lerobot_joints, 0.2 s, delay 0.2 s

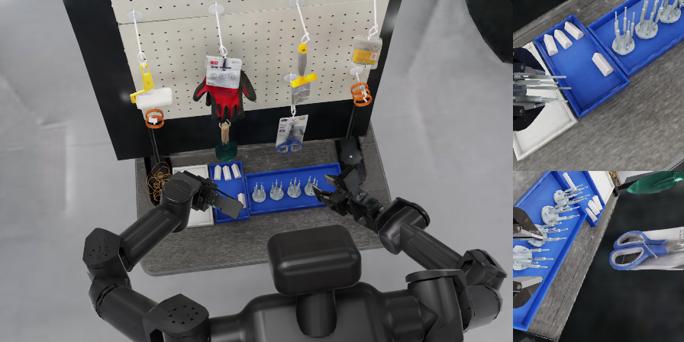R joints -16 -40 46 -86 -39 8 2, 514 -157 96, 73 49 -48, 56 -83 1, 44. L joints -55 41 -82 -84 -27 10 -53, 518 173 100, 28 -13 -95, -76 57 -30, 30. Camera -262 144 1761, 45 -6 -89, -14 -99 0
{"right_j1.pos": -16.2, "right_j2.pos": -39.9, "right_j3.pos": 46.1, "right_j4.pos": -86.3, "right_j5.pos": -38.9, "right_j6.pos": 8.4, "right_j7.pos": 1.9, "right_grip.pos": 41, "left_j1.pos": -54.8, "left_j2.pos": 41.0, "left_j3.pos": -82.2, "left_j4.pos": -84.1, "left_j5.pos": -26.8, "left_j6.pos": 10.4, "left_j7.pos": -53.2, "left_grip.pos": 28}

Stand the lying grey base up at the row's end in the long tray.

{"right_j1.pos": -18.2, "right_j2.pos": -42.5, "right_j3.pos": 44.5, "right_j4.pos": -98.2, "right_j5.pos": -46.8, "right_j6.pos": 22.6, "right_j7.pos": -3.0, "right_grip.pos": 47, "left_j1.pos": -46.6, "left_j2.pos": 41.8, "left_j3.pos": -71.7, "left_j4.pos": -90.7, "left_j5.pos": -19.2, "left_j6.pos": 20.0, "left_j7.pos": -49.2, "left_grip.pos": 0}
